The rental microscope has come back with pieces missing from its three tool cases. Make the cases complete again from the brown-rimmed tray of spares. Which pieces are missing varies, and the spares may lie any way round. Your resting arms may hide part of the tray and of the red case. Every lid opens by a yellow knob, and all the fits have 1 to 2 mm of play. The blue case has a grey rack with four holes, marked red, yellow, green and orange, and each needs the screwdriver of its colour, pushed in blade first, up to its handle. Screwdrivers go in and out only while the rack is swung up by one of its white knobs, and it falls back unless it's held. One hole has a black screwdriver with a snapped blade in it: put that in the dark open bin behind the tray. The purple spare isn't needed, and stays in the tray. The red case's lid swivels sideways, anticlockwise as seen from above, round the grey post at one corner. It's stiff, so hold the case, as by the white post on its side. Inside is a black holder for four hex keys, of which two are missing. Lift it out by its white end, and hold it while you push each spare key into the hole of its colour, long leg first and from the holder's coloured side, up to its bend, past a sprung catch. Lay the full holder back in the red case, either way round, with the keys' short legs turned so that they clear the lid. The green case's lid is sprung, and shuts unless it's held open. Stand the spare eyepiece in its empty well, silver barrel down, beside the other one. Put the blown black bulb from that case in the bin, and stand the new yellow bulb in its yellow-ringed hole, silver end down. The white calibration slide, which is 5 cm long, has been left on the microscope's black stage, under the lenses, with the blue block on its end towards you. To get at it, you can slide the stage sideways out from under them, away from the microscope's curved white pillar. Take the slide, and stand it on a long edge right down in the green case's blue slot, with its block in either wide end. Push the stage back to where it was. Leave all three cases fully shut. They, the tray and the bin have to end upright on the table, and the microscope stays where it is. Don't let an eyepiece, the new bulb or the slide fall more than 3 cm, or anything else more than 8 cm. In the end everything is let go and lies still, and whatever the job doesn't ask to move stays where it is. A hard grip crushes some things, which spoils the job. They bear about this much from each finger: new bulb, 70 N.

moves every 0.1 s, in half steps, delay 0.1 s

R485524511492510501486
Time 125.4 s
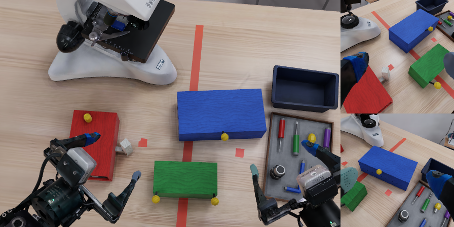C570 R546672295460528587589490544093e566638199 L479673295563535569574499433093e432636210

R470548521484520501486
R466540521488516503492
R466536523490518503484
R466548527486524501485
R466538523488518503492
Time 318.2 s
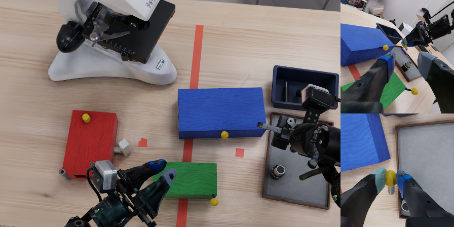C570 R556703313484589542594526479015e579643241 L502683292576495564550441436028e435650227

R432472478516506519490e480522454
R430474478516506521490e472528452
R422474479516506523490
R424474477516506521490
R424470479516504521490 Le488496517
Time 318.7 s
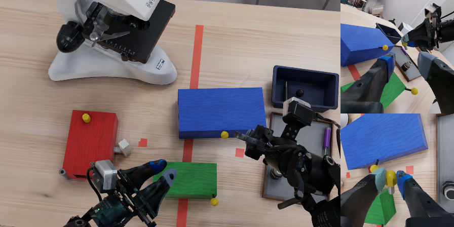C570 R539695309474579556588544479015e575647231 L502684292577495564550441436028e434650229

R428472480516504521490 Le488496517
R430472480518506520490e454520456
R428472480518506522490e448520455
R428472480514504523490
R453482486507502515490
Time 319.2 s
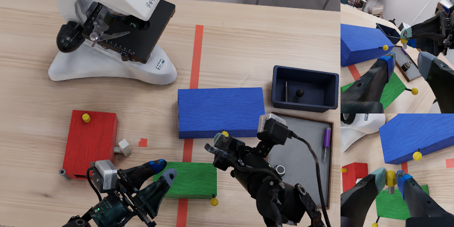C570 R523688306466564569579559483015e566651222 L502684292577495564550441436028e433649231

R461484489507502511490
R465484493509504509490
R461484489509502511490e466506477 Le491496513
R469486493507502511490e468504479 Le491496515
R475488494505502510490
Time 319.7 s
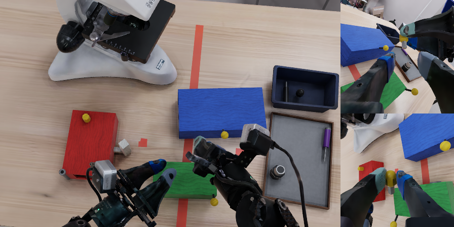C570 R514685304463556574573567487015e560653218 L502684292576495564550441436028e432649232

R484490497505502506490
R484490497505500506490
R484490495505500506490
R484490497505500506490
R484490497505500506490
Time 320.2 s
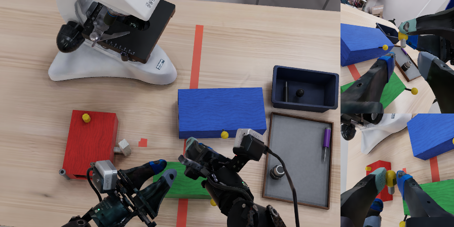C570 R510683303462552577570570488015e556653215 L502684292577495564550441436028e432649232

R490494499e485500491
R494496499e487500493
hold
hold
hold
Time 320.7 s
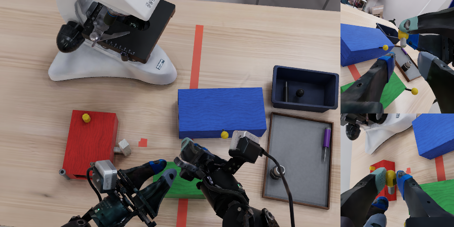C570 R508682303461550578569571489015e554653214 L502684292577495564550441436028e431649233

hold
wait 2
L511500507502502500495
L519502514502502500495
L522502516504502498500
L517500509
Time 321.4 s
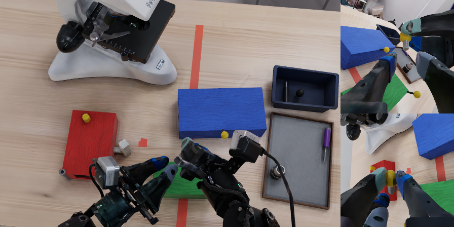C570 R508682303461549578569571489015e554653214 L503684294577494564550442435023e432650234

L513500507
L513500507
L515500509
L515500507
L515498507e503504514
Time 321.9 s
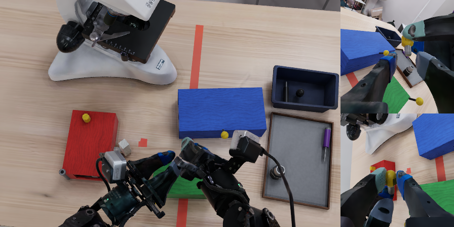C570 R508682303461549578569571489015e554653214 L506684296577493563549443434023e435651236

L512500505e501502514
L508500501
hold
L500500500500500500477
L500500500500500500477
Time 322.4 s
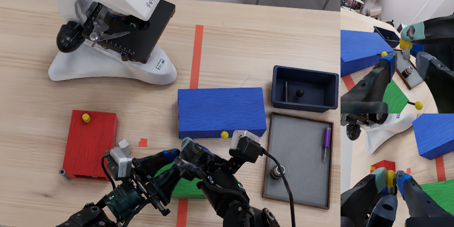C570 R508682303461549578569571489015e554653214 L508684297577493563548442434017e435652237

L502500500500500500490
L502500500500500500493
L500500500500500500493
L500500500500500500493
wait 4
R500500500500500500516
R500500500500500500516
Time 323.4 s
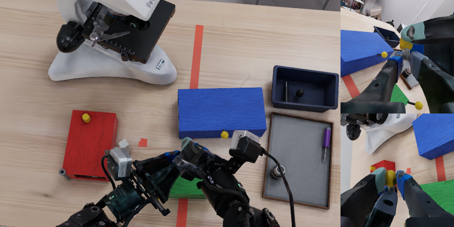C570 R508682303461549578569571489016e554653214 L508684297577493563549442434008e435652237

R500500500500500500512
hold
hold
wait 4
R500500500492492501500
R500500500482482502500
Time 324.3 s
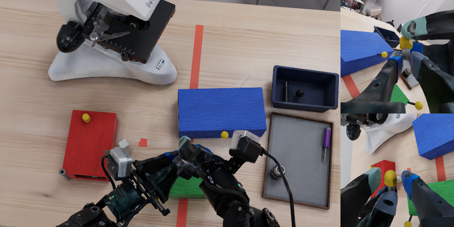C570 R508682302460550576569572489029e555653215 L508684297577493563549442434008e435652237

R507496505482480502500
R511492509484480499500
R511494507484480499500
R511494509484480499500
R511496509482480500500
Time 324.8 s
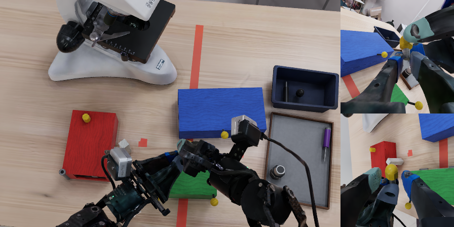C570 R507682300445561557568572489029e560654222 L508684297577493563549442434008e435652237

R511498509482480500500e510504545
R511496511484480499500e504504546
R509496511482482502500
R505492512482480502500
R507494511484480501500
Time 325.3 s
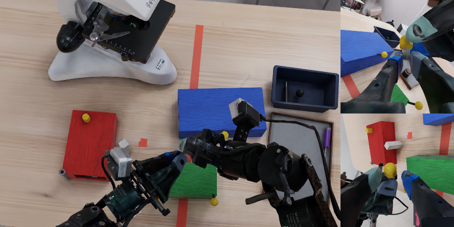C570 R507682299435568533569572489029e563654233 L508684297577493563549442434008e435652237

R509494509484480501500e501496550
R507496507482480500500e499496550
R505496512490490501500
R501494512
R498496504
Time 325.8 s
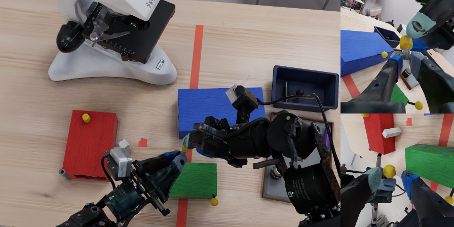C570 R509681300431571514570571489029e564653243 L508684297577493563549442434008e435652237

hold
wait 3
R496504500
R492508503
R488512503
R492508505
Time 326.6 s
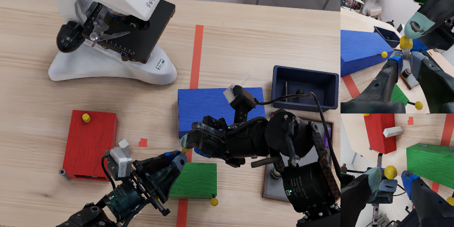C570 R507682300430570513569571489029e563653243 L508684297577493563549442434008e435652237

R498504504
R503502506
R503502506502500498478
R502502504502500498478
R502500502502500500488
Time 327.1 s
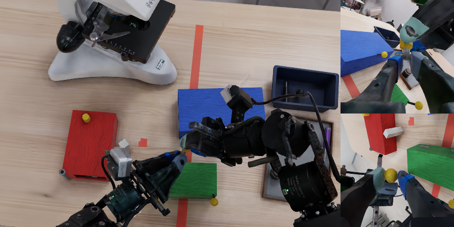C570 R507683300430570513569571489017e563654243 L508684297577493563549442434008e435652237

R500500502500500500493
R500500502500500500493
R500500502500500500493
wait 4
R521512492513498493490 L500500500500500500515
R541526484527496486490 L500500500500500500515
R558540479530496479490 L500500500500500500512
R557544467524494482490
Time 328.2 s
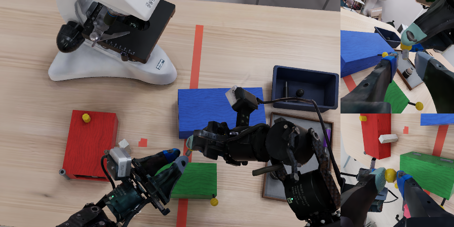C570 R511685301433571522573568501015e565653239 L508684297577493564549442435021e435652237

R553542467524494482490 L489500489
R551542469526494480490 L476502480
R541538470526494482490 L472506474498500502500
R537538470524494482490 L474506476495500507500
R532538471524494482490 L480508478489498513500
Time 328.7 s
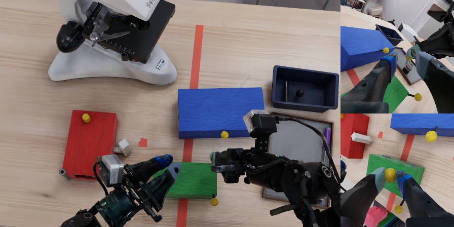C570 R523693298444572540582553521015e571649227 L504684294577494563549442435022e432650236

R530538473524494482490 L480512482484494520500
R524538474524492482490 L486512481480494524505
R522538476524492482490 L488510483476494526505
R516536476525494484490 L491508485476494526500
R516536478525494484490 L490508483476494526500
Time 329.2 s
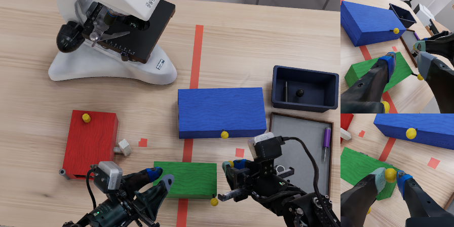C570 R529700296453566558588531537015e573646219 L500688289573521565563443447027e426644232

R512536477525494484490 L488510483476494526500
R512536479524494482490 L488510483476494526500
R510534481525494484490 L489510485476494526500
R512534483525494484490 L490508483476494526500
R507524485513498491490 L491508485478494526506
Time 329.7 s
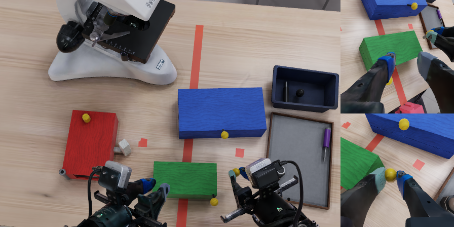C570 R533706295459556572588505547015e571645215 L497692285561551560579451462027e423640231

R501514488 L493510485478494526506
R497502494 L492510483476494526500
R498502496 L493506487478494526500
R500502496 L497504486480496522500
R500502496 L497504490484496518500
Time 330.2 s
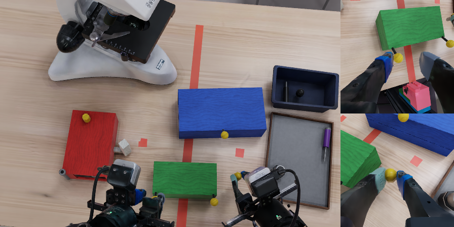C570 R534708293460554574588501547015e571646215 L493696280542577549591466476032e424641233

R500502496 L497504492485496515500e527524486
L497504492487496515500e543532460
L495506490485494515500
L495508486483494516500
L497502494491494509500e536520475
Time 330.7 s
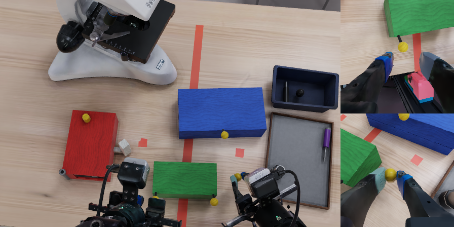C570 R534709293460555574588501547015e571646214 L492698277528588538596478480032e431647229

L500500500496496502500
hold
hold
hold
hold
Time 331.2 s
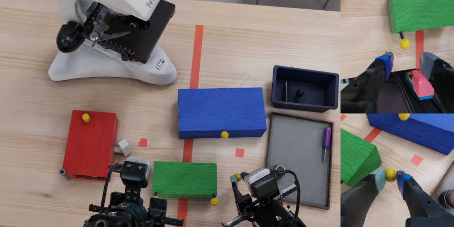C570 R534709293460555574588501547015e571646214 L492698276525590536597480483032e435649227

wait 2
L504512504
L507522507
L507526507
L507520505e532510475
L506516503e537510469
L502516500
